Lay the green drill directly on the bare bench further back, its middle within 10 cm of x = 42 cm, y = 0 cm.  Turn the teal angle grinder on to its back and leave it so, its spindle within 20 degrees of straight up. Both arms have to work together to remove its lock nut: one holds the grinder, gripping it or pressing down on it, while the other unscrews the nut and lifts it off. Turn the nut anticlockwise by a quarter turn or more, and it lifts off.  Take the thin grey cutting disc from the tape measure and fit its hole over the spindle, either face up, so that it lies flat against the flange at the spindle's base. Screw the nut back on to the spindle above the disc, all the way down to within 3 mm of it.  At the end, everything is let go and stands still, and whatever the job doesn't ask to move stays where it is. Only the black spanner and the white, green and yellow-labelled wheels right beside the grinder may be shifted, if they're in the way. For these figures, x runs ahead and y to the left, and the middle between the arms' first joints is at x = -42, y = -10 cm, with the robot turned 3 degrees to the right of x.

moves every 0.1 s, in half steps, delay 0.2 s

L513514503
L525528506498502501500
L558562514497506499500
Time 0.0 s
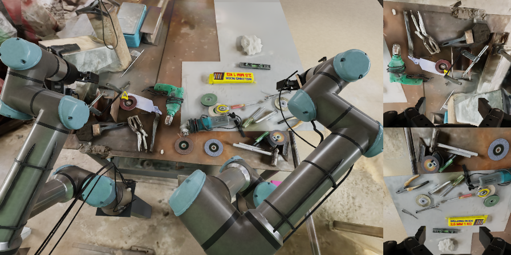C562 R595658376502589546400499507087 L396657387501588547400499504088

L587594522496508500500
L614622529494510501493
L632644533492512502493
L644658534492514502490
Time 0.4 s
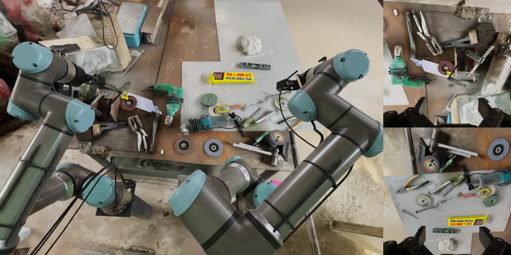C562 R595658376502589546400499507087 L402663389502589546400499506088

L648664534492514502490
L651666535491514500490
L653668534491514500494
L653668534491514500493
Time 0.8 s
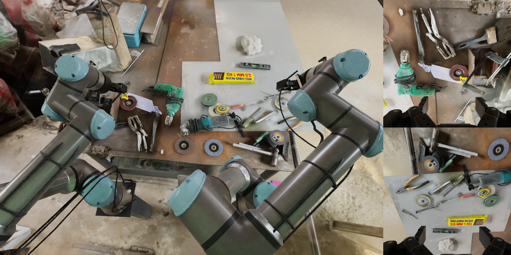C562 R595658376502589546400499507087 L419681393504590543401499512080

L653670534491514500495
L653670534492514502492
L653670534492514502494
L652668532492514502493
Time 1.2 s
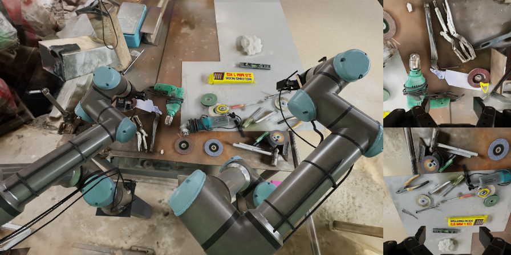C562 R595658376502589546400499507087 L437701398506592540402499518074

L650664533491514500494
L632648529491512500494
L617630525493510499500
L592602519494508501500
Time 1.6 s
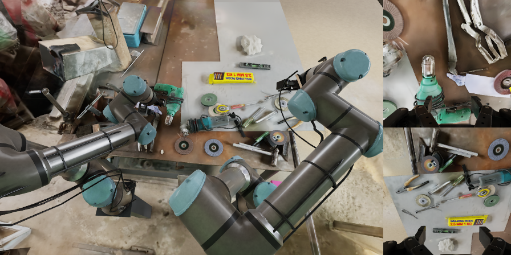C562 R595658376502589546400499507087 L456721402508593536403499523068

L575580517496506500500
L550552511
L530532507
L518518505
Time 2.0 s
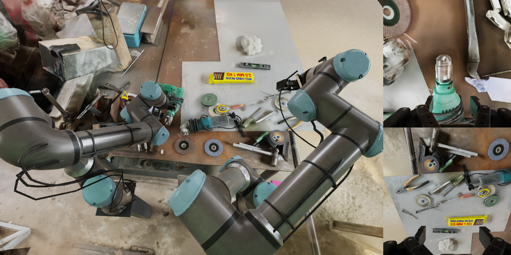C562 R595658376502589546400499507087 L467734405509594533404500527065

L510508502
L505504502
L505500502
L503500501
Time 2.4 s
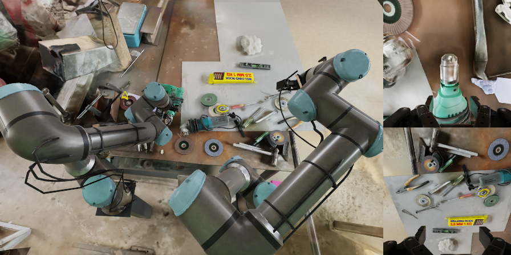C562 R595658376502589546400499507087 L470737406509594532404500528065

hold
hold
hold
hold
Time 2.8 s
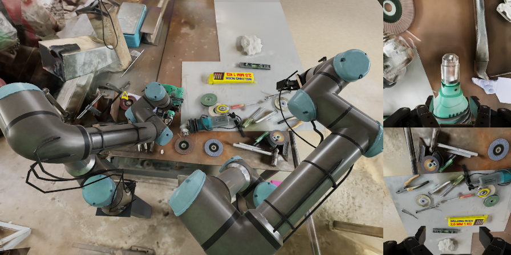C562 R595658376502589546400499507087 L471737406509594532404500528065

L500516500
L500534500
L499562498500498500500
L498586496500496500500
L498588496
L499584498
L499570498
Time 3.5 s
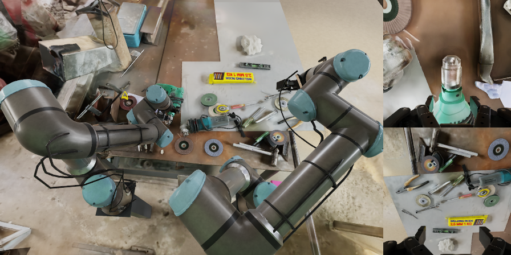C562 R595658376502589546400499507087 L471743406510594533404500527065

L497558499
L497540499
L496526497
L496514497
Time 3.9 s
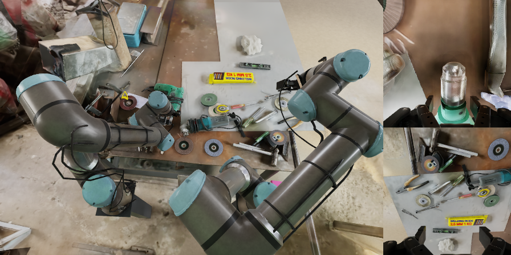C562 R595658376502589546400499507087 L471752406509594533403501526065

L496508497
L497504499501500502460
L497502499501500502460
L497502499501500502460
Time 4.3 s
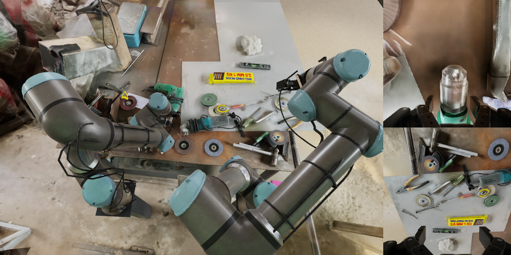C562 R595658376502589546400499507087 L471754406509594533403501526065

hold
L499500498500500500460
L500500500500500500460
L500500500500500500460
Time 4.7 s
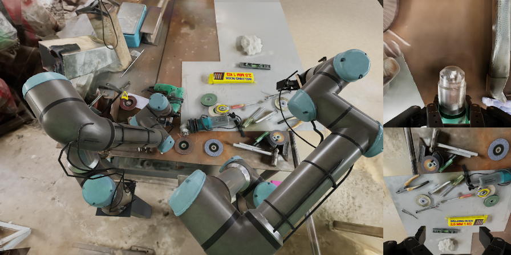C562 R595658376502589546400499507087 L471755406509594533403500526043

L500500500500500500460
R489514501500492496500 L499494498496500506460
R478526504502484490500 L497490499491500513490
R453558508504466480500 L494474501483502529490
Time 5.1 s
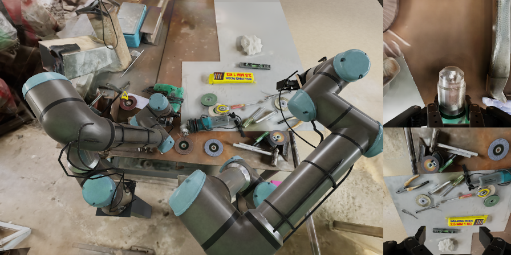C562 R595658376502589546400499507087 L471755405509594533403500526042

R432582511506452472500 L493460504476504543490
R413606514507438465500 L491444522472506552490
R402620515509430460500 L489432541470508557490
R393628514510426457500 L491434571475508548490
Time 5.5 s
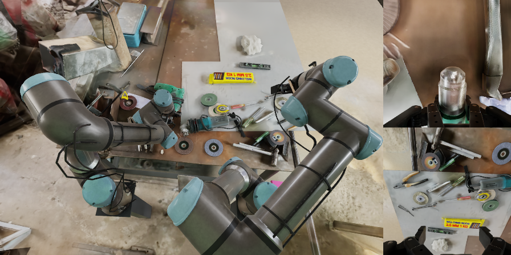C562 R591663377503588548400506495087 L470753405499596527404491527041

R391632514510424457500 L489440597479506539490
R389632514509422455500 L489456619486504527490
R387634515509422455500 L490470634493504517490
R387634515509422455494 L493480644495502509490
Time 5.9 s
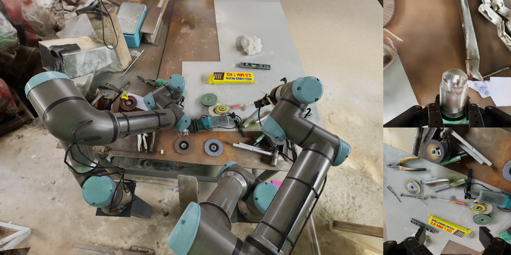C562 R578678379502585552409523467087 L469746412479596516409475532039

R386634514509422455494 L494488650
R386636514509422455493 L493492653
R386634514509422455490 L494494655
R386634514509422455500 L494500652504500498490
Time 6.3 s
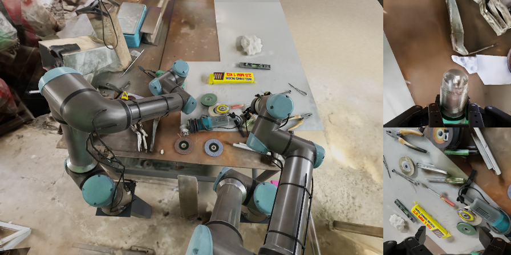C562 R565694381500583556430540441085 L468744428474596514410471533039

R385634512509422455500 L495504648505500496490
R385634512510422457500 L495512636511498490490
R387634511510422457500 L496518627514498487490
R395624509509428460500 L498524610520496477490
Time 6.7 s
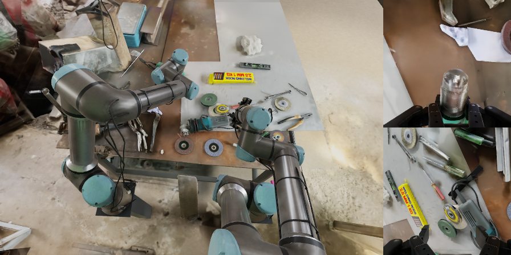C562 R552710383497581559461553425078 L467744446474596514410471533039

R403614507508434462500 L501530598526496472490
R422594505507446470500 L504534576533496464490
R437576504506456475500 L505538555538496459490
R459550502505470482500 L504534536534498461490
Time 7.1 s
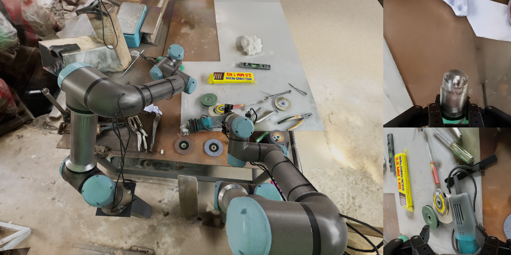C562 R539725385492579560495560420077 L467747459482596521408476530039

R474532502504482489500 L504528522530498465490
R487518500502490495500 L502516513522500476490
R493510499 L502508508513500485490
R497504499 L500502504507500492490
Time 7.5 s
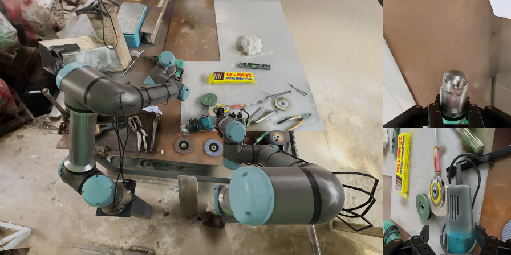C562 R533732386490579561511562422077 L468752464496594534404487526039

L500500504
L500498504
L500498504
L500498504
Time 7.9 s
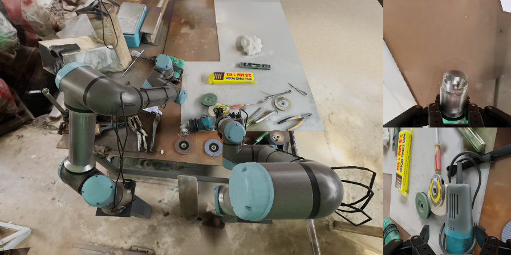C562 R533733386490579561513562422077 L468753465501593537404490526039

hold
hold
hold
R500518500 L500498500500500500525
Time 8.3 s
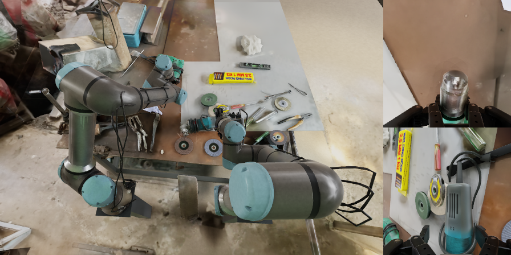C562 R533733386490579561513562422077 L468753465501593538404491526039

R500534500500498500500 L500500500500500500525
R499560507500496500500 L500486500500500500525
R498580514500494500500 L500472500500500500525
R496582524 L500444496500500500525
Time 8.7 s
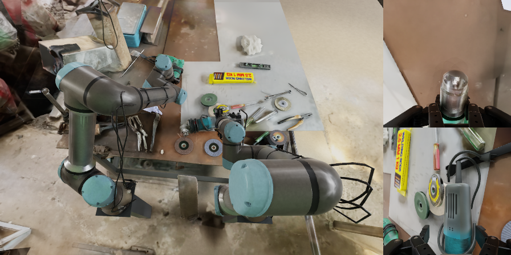C562 R532735386490579561513562422077 L468753465501593538404491526039

R494578534 L500420491500500500512
R494566534 L499402485
R494554534 L501390479
R494542529 L501402479
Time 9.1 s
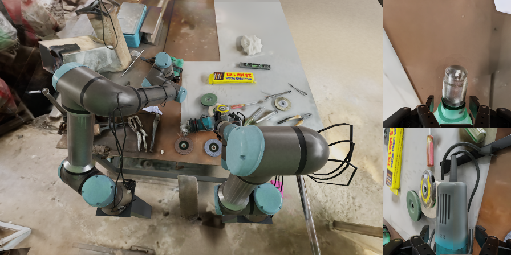C562 R532744388488579560515561422077 L468747465501593538404491526064

R495536527 L502418481
R496524520 L502444486
R498516514 L502466490
R500508509 L501482493
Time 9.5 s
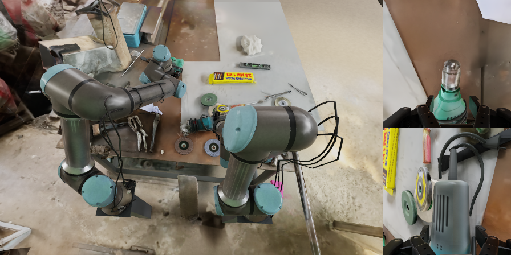C562 R531750391488579560515561422077 L468736463501593538404491526064

R500504504 L502490495
R499500503500500500460 L501496497
R499500503500500500460
R499498503500500500460
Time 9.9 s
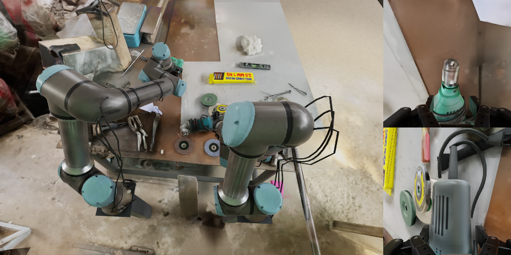C562 R531751393488579560515561422077 L468732462501593538404491526064

hold
R500500500500500500460
R500500500500500500460
R500500500500500500460
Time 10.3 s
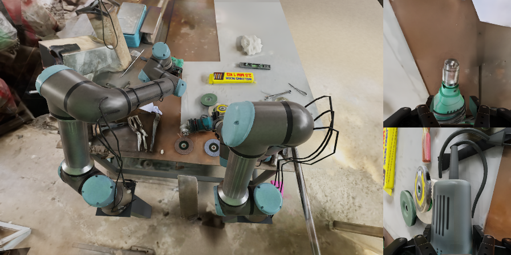C562 R531751393488579560515561423070 L468732462501593538404491526064

hold
hold
hold
hold
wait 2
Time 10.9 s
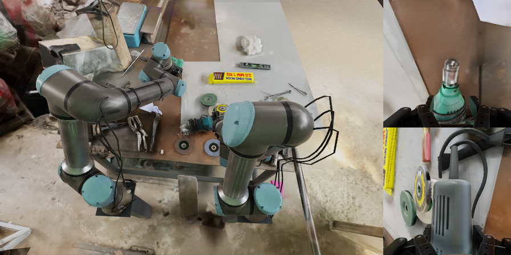C562 R531751393488579560515561422070 L468732462501592538404491526064

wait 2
R500498500495500498490
R501498497489500496490
R500494496472500494490 L505496482498504501500
R499492494458500492490 L507494465496506502500
R498488487443500488490 L515488426490514503500
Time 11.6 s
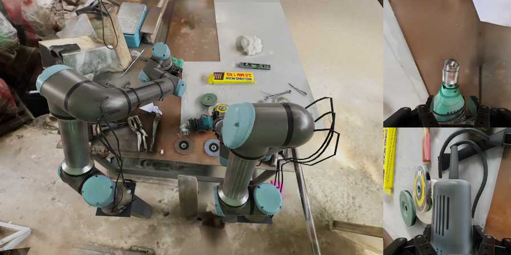C562 R531751393488580559515560421070 L468733462501593538404491526064

R496484482429500486490 L521480394486520503500
R494482474421500485490 L525478365482524504500
R490480467416500483490 L527476346478528506500
R489480463413500482490 L529476337478530506494
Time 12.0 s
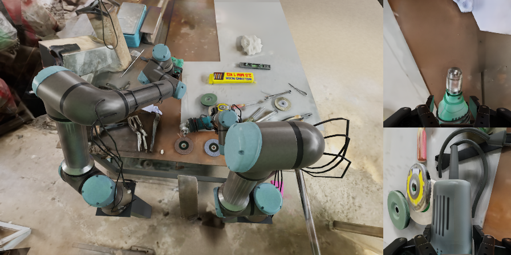C562 R531750393492591541517541411070 L469732455502594534405491531064

R486480462413500482490 L531474331477532507494
R483480466413498482490 L530474329477532507492
R482482469413498482490 L529474328477532507490
R483486470413498482490 L529474328477532507493
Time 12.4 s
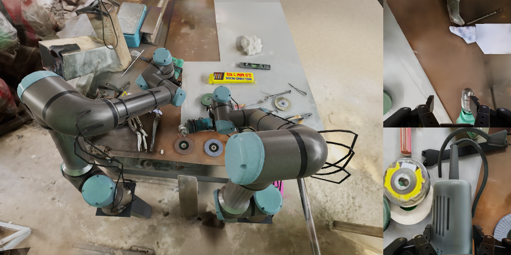C562 R530749389499600506519506402070 L472729436503597525410492543062

R483490475413500482490 L529476328477532507500
R485494478416500483490 L529476328477532507495
R485496483416500483490 L529476328477532507500
R488500488423500484490 L530478329478530506500
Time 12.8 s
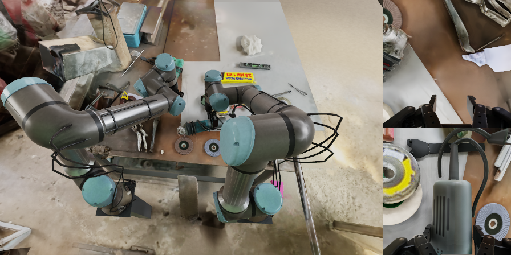C562 R528748385506595470518469407070 L476727415502599515417494555054

R491502491430500485490 L529480332478530506500
R492504493436500487490 L527496346482524504500
R495504494441500489490 L523510362486520503500
R496504495451500491490 L518518391490512503500
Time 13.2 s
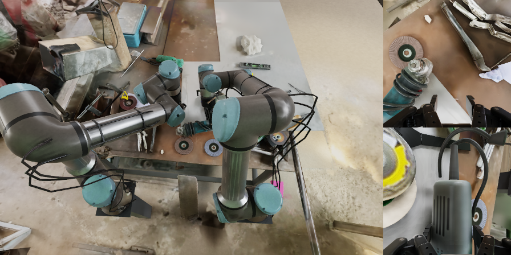C562 R526748384512580441515440422070 L480724395501600505425497566052

R498504496458500492490 L513524418494508501500
R499502498472500494490 L509518446
R499500498483500497490 L505512469
R499500498490500498490 L504506485
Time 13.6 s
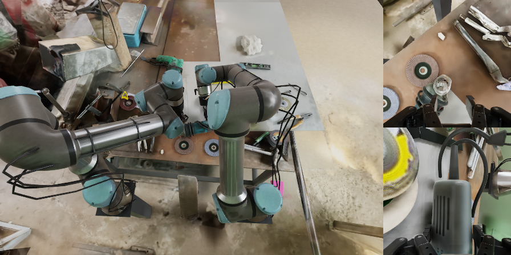C562 R525749383515565425512424437070 L482726381500600500429500571052

L503502492
L503500496
hold
hold
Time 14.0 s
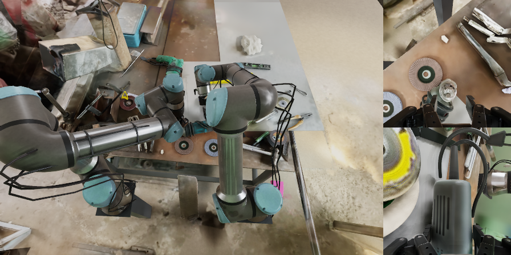C562 R525749383516560422512420441070 L482727378500600499430500571052

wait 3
L503514501
L507528501
L507544501
L508554498
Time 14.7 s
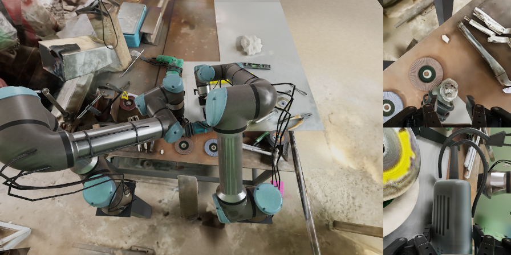C562 R525749383516560421511420442070 L483727378500600500430500571052

L506552499
L504548498
L502536499
L500524500
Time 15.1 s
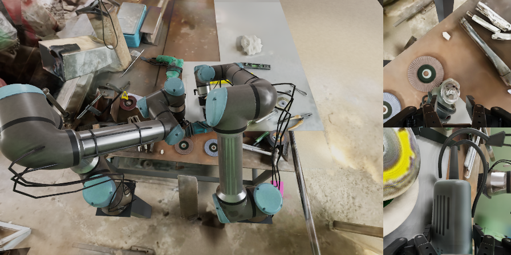C562 R525749383516560421511420441070 L484733378500600500430500571052

L500514500
L498508501
L498506501500500500460
L498504501500500500460
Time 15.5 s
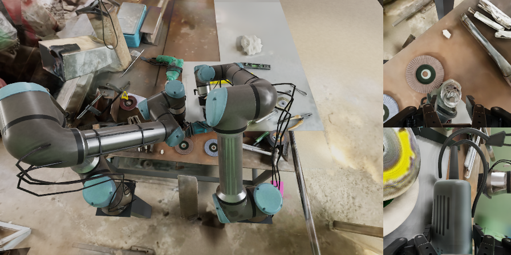C562 R525749383516560421511420441070 L484736378500600500430500571052

L498504501500500500460
hold
L500500500501500502460
L500500500500500500470
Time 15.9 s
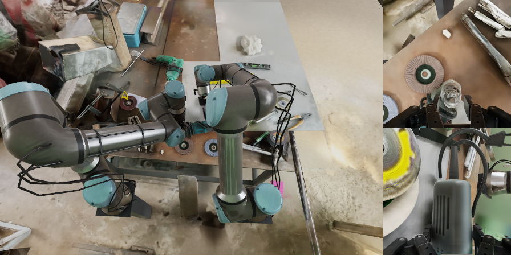C562 R525749383516560421511420441070 L484736378500600500430500571038

L500500500501500502471
L500500500500500500471
L500500500500486500471
L500498500500472500490
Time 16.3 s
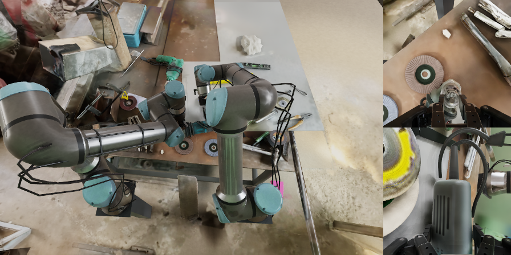C562 R525749383516560421511420441070 L484736378500600500430500571029

L500498500500436500490
L498498501500406500490
L498498501500378500490
L498498501500360500490
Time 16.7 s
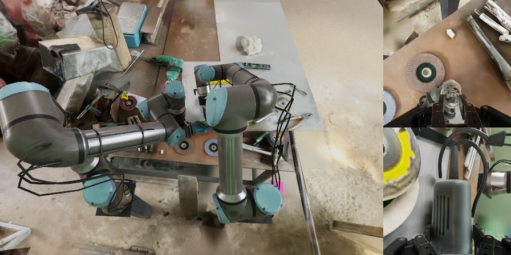C562 R525749383516560421511420441070 L484736378500600500422500562029

L498498501500350500490
L498496501500346500490
L498496501500346500490
L498494501500346500490
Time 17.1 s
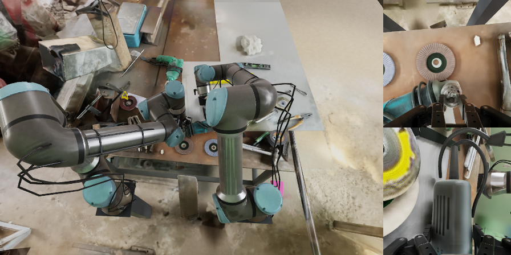C562 R525749383516560421512420441070 L484736378500600500401500512029

L498494501500352500490
L498494501500358500490
L500494500500376500490
L500494500500390500490
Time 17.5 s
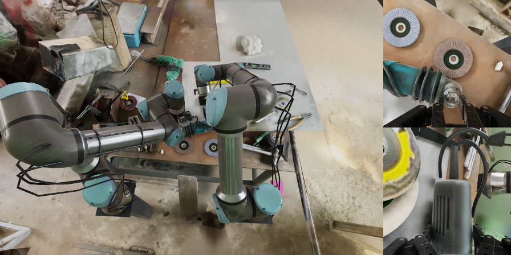C562 R525749383516560421512420441070 L483736378500600500413500450029

L500486500500420500490
L500476500500444500490
L501466502500468500490
L503458501502482499490
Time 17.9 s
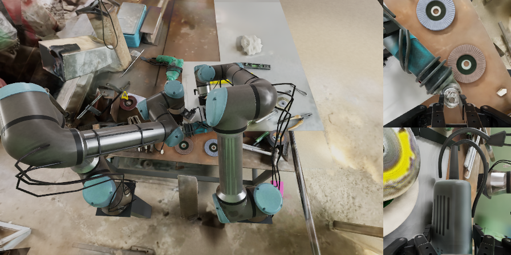C562 R525749383516560421512420441070 L483736377500600500445499417029

L503464501502492499490
L503472501
L503482501
L503488501
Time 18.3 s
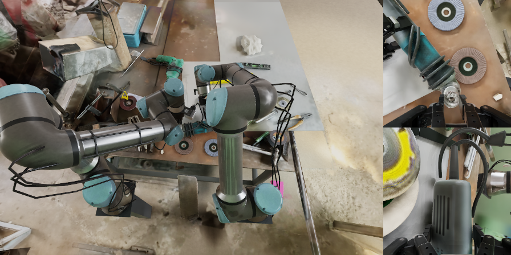C562 R525749383516560421512420441070 L483732378500600500454499411029

L503490501
L503494501
L503496501
hold
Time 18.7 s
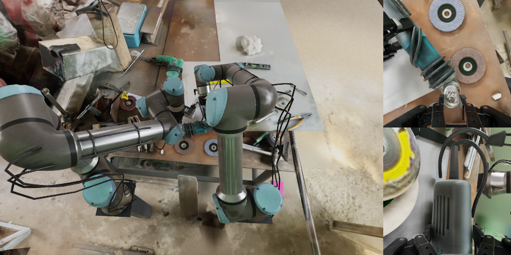C562 R525749383516560421512420441070 L483731378500600500454500411029

hold
hold
hold
R501500502500500500514 L483500497
R501500502500500500507 L467498496
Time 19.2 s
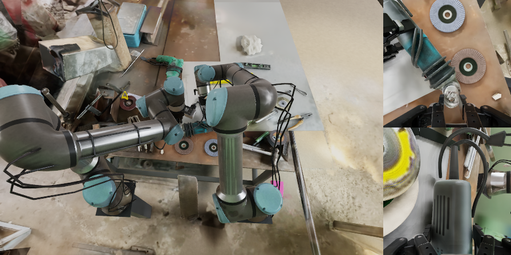C562 R525749383516560421512420441070 L483730378500600500454500411029

R498490514500500500507 L434496492
R496478529500500500507 L403494489
R493456548510500502507 L380492488
R488438562517500503500 L365492484
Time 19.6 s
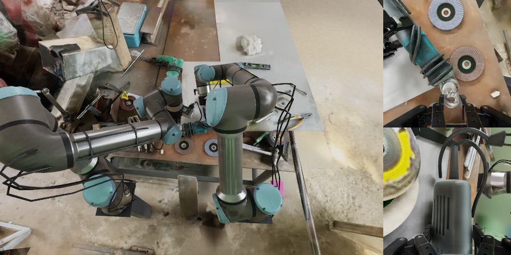C562 R525748384516560421511420441075 L480730377500600500454500411029

R492414560544502507500 L356490484
R495392554568502511500 L353490483
R536398533586522507500 L351490482
R579408515597542502500 L351492482
